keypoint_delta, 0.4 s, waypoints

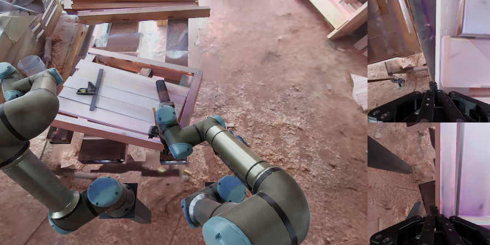R -58 951 396, 0 100 0, 25 0 97, 0. L -752 958 620, -1 100 1, 96 1 -27, 0. Camera 1048, 1 87 50, 100 -1 0

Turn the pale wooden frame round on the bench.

R510499508501500505498499497 L510503495506500498497500499
